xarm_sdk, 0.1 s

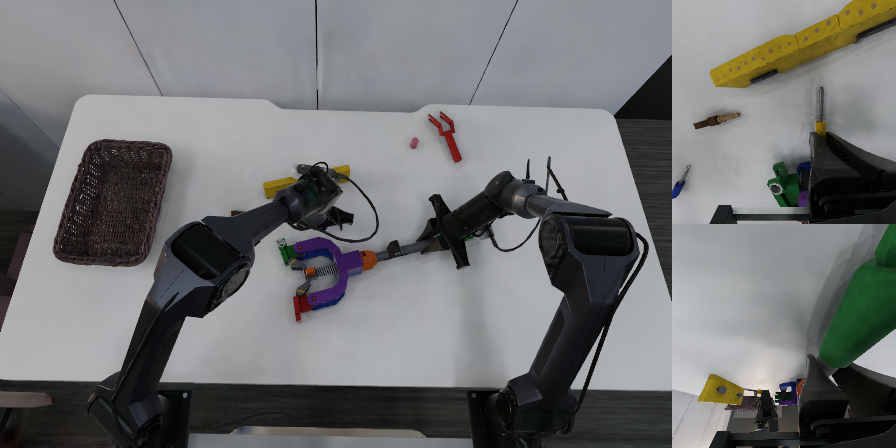R 337 -209 22, -12 51 -85, -96 -26 -2, 21. L 386 44 31, 16 11 -98, -8 -99 -12, 11. Camera -9 15 903, 41 -3 -91, -1 -100 3
right.set_servo_cartesian([337.2, -209.0, 22.5, -178.5, 31.5, -74.0])
right.set_gripper_position(178)
left.set_servo_cartesian([385.6, 44.0, 30.6, -173.1, -8.5, -5.7])
left.set_gripper_position(97)

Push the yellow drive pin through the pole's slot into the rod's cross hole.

right.set_servo_cartesian([337.3, -209.0, 22.3, -178.4, 31.5, -73.9])
right.set_gripper_position(0)
left.set_servo_cartesian([372.0, 24.1, 79.3, -174.9, -10.7, -3.1])
left.set_gripper_position(0)
